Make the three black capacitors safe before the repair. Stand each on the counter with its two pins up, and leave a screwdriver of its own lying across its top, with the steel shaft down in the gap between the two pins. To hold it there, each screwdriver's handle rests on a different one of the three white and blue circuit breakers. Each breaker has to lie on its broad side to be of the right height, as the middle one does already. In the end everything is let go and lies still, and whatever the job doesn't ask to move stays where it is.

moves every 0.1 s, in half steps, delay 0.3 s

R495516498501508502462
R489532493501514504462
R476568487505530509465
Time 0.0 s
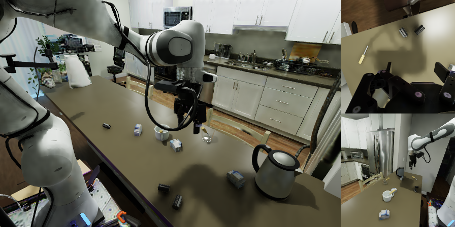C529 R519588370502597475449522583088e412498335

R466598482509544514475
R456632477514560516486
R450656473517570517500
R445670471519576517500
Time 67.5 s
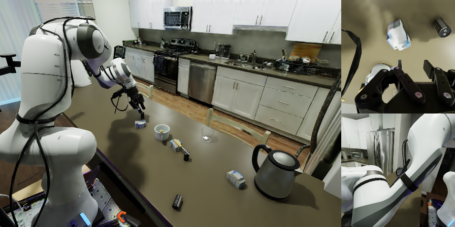C529 R462631484536592483540501592051e422515390

R576462373531600521500
R579460375536602517500
R583460373540602511500
R581464376541600507500
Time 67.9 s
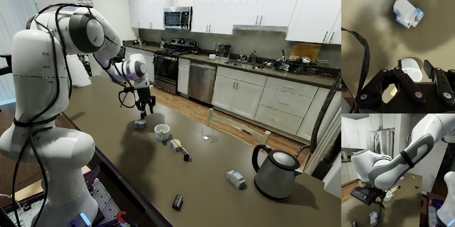C529 R474627465513597480578503563051e428508377

R578468379539596503500
R553492416532578499500
R533516450527562497500
R514520485518540496500
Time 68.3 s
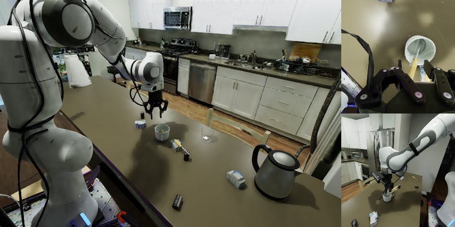C529 R485622448500600492597502526051e429502363

R508516504509526497500
R513506512505516496500
R517496517505512496500
R519494519505510496500
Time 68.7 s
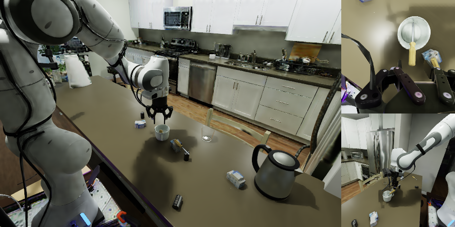C529 R489624437498600503600502499051e428500353

R519494517505510496500
R515496514503508497500
R512498511501506497500
R511500507
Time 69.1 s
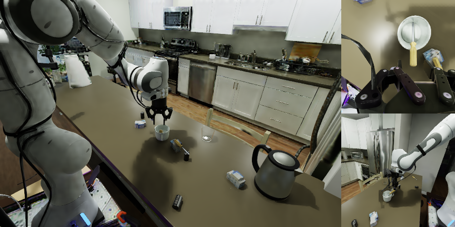C529 R489624438499600504600501497051e428500352

R508500506
R506502504
R503504503
R503506501
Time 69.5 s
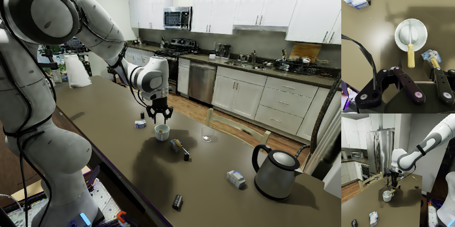C529 R490624439500600506600500493051e428500353

R502504499
hold
hold
hold
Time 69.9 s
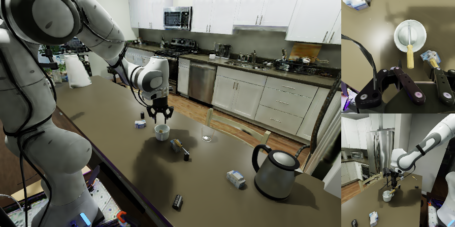C529 R490624440500600506600500493051e428500353

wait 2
R501508497
R501516497
R504534499
R504550501
R503560503
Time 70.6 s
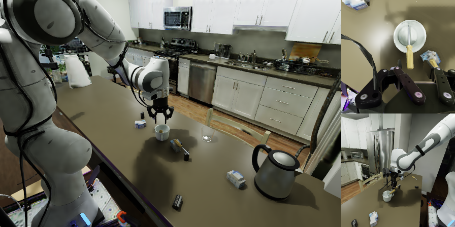C529 R491624440500600506600500493051e428500354

R501566502
R497558503
R494546502
R492528503505496502500
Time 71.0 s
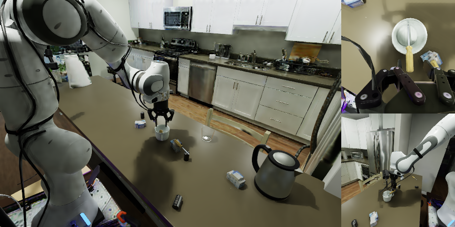C529 R492630440501600504600499493051e430501358

R492514503505496502500
R491506503505496502500
R491502503505496502500
R491502503505496502500
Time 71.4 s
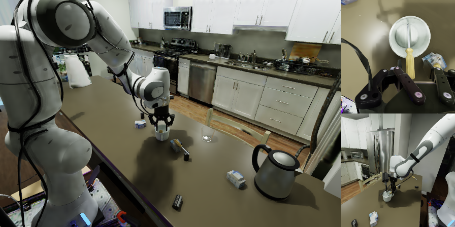C529 R492636440501600503600499492051e432502362

R492502503505496502500
R492502501
R493502498
R495502498
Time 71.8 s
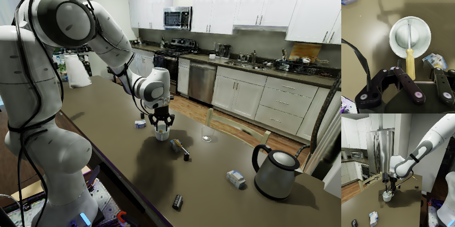C529 R492636440501600504600500493051e432503363

R499500496
R501498496
R502496495
R501496497
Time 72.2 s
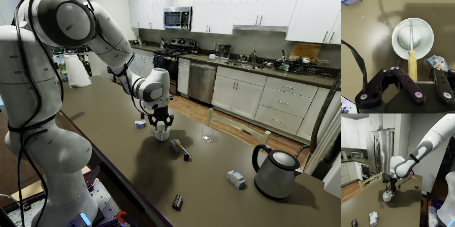C529 R491637441500600505600500494051e432503363

R499496498
R497496499
R498496501
R497496499
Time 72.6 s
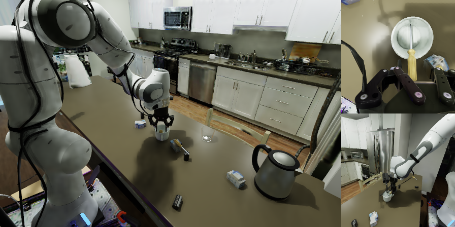C529 R491637440500600505600500494051e432503363

hold
hold
hold
hold
hold
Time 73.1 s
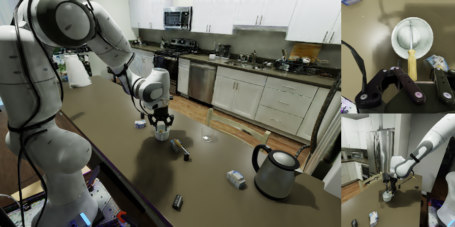C529 R491637440500600506600500494051e432502362

hold
R502500499499500498460
R502500499499500498460
R502500499499500498460
R502500499499500498463
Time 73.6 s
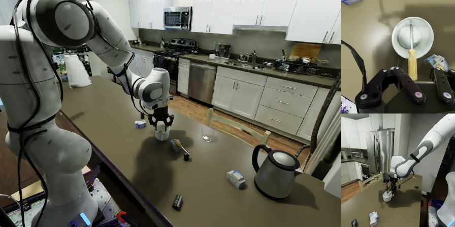C529 R491637440500600506600500494048e432502362

R502500499499500498474
R502498499499500498483
R501484496500500500483
R501468491500502500483
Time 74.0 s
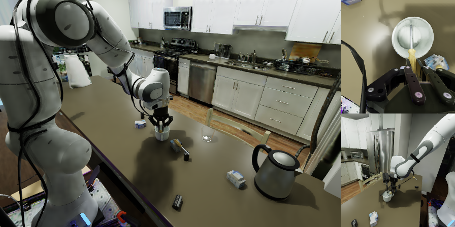C529 R491637440500600506600500494018e431502362

R499430479
R497398467
R484360466503502501490
R474332469509502501490
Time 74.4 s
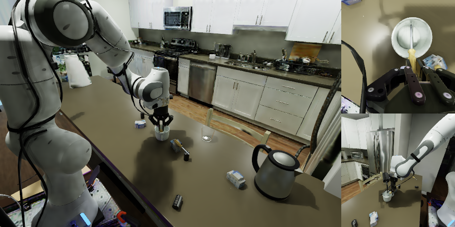C529 R492634440501600506600499495017e430501358

R443384520523500500490
R416446570536500500490
R394516608543498502490
R388562633546498503490
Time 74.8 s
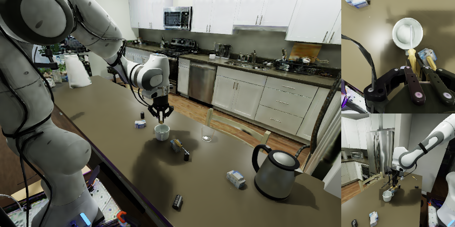C529 R491614438503599511600498495017e425499347

R399578635544496504490
R416580629540496501490
R441570614534496499490
R455562601528496496490
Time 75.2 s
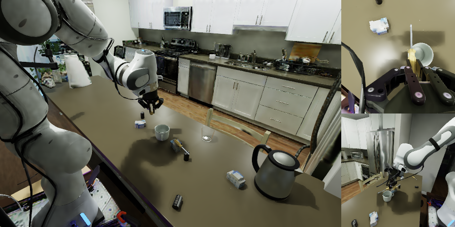C529 R474615455501594535600500496017e422498345

R463554594522498496490
R466546597522498496490
R465544604522496496490
R461548607522496496490
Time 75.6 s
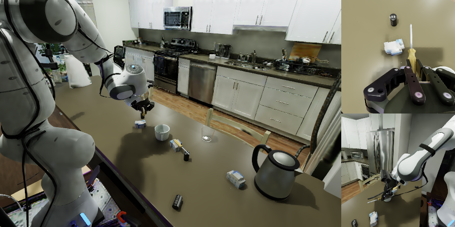C529 R464623466501587549600501497017e423500355

R466560603522496496490
R471574597520498497490
R485582577516498497490
R494586561512498498490
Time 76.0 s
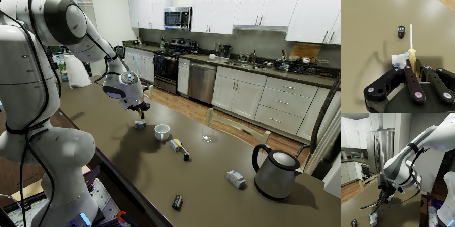C529 R456628477500580560600502498017e422503369

R504564547509498497490
R509540537508498497490
R506518534505498496490
R503506533
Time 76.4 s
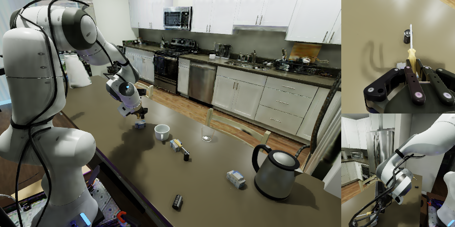C529 R453637483500576564600501498017e423507378

R500502530
R499504526
R501508521
R501510515
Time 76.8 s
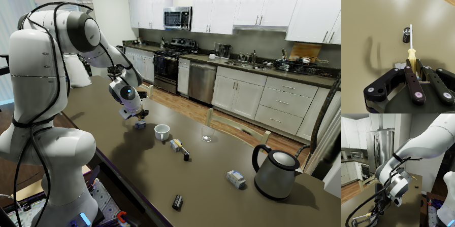C529 R454640484500576565600500499017e423510382

R503510508
R501506504
hold
R499496498
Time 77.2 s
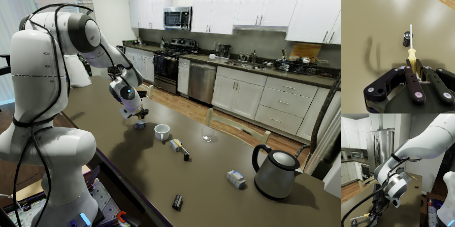C529 R454641487501575566600500499017e423511383

R499494498
R499494496
R499494496
R499494496
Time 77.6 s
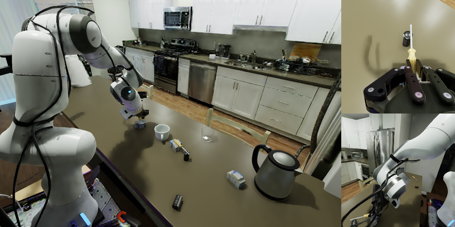C529 R455641487501575566600499499017e423511384

R499494496
R499494496
R499494496
R495494498
R490496497
R490500497
R490506497
R492510496
R494514496
R496514495
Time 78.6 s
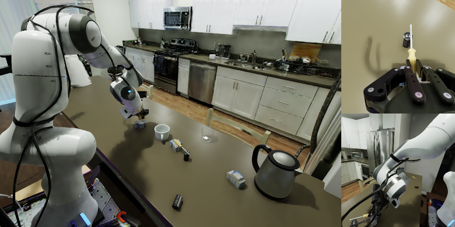C529 R454641488501575567600500499017e423511384

R496512495
R496512495
R496512495
R497512497
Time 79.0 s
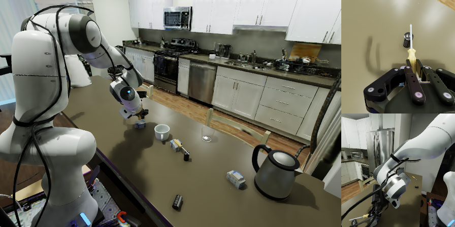C529 R454641488501574567600500499017e423511384

R497510499
R498508501
R501506502
hold
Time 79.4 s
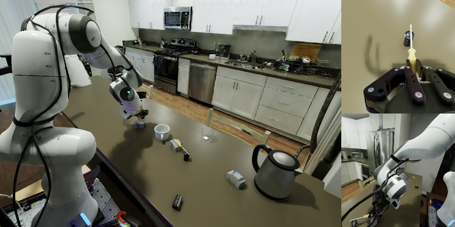C529 R453642487501575566600500499017e423511384

hold
R503498503
R503498503
R501498504
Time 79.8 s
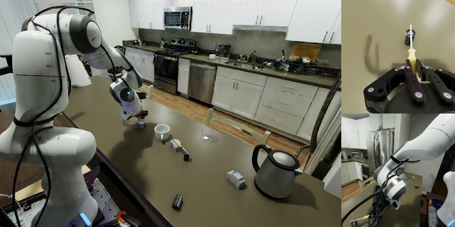C529 R453643487500575566600500500017e423511385

R501498504
R501498504
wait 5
R499504498
R500508500
R500510500
R500512500
R500510500
R501510502
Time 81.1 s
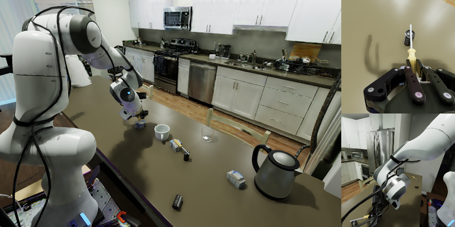C529 R453643487501575566600500499017e423512385

R501510502
R501510502
R501508502
R501504502
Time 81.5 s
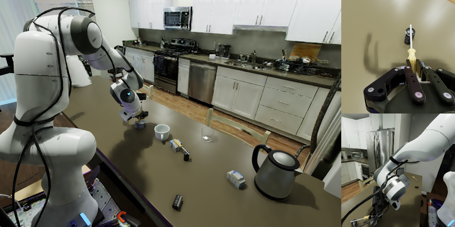C529 R453645487501575566600500499017e423512386

hold
hold
hold
hold
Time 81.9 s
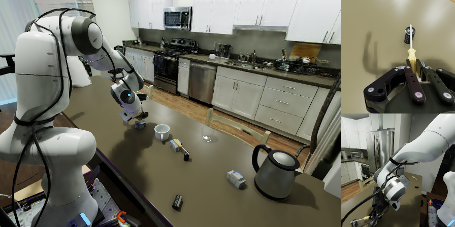C529 R454645487501575566600500499017e423513387

hold
R499500498501500502540
R499500498501500502540
R499500498500500500540
R499500498500500500540
R499482490500500500540
R500466483500500500540
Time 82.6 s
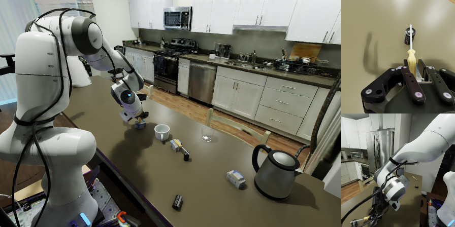C529 R454645488500575567600500500037e423513387

R508430461500502500532
R517396439500504500522
R553390398501514502512
R580394366505524502500
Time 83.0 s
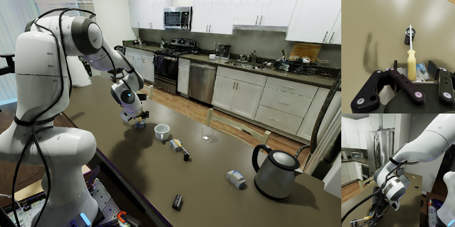C529 R454644488501574567600499500076e423511384

R605422342505530502500
R620446330507534502500
R624466329506534500500
R622474336508534499500
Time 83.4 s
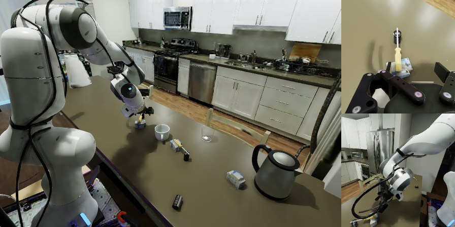C529 R463633478506574567600499493089e424506374

R619478344511532500500
R618478348513532500500
R619478350512532498500
R619480352511532496500
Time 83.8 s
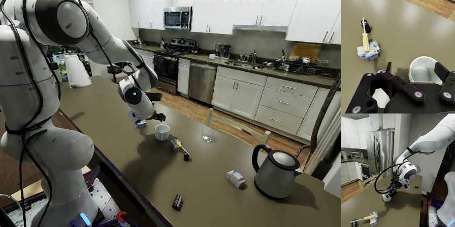C529 R484630454519573565596499474089e427501361

R620480354511532496500
R619482356509532497500
R619486356509532497500
R620488358507530495500
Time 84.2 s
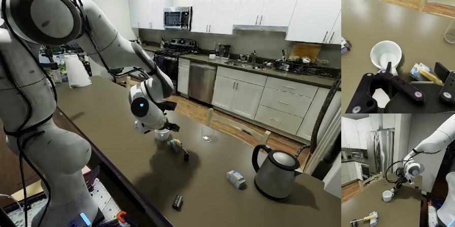C529 R507629430533570563589500454089e430500352

R621494357507530495500
R623500357507530495500
R628512359505530496500
R635522361503530497500
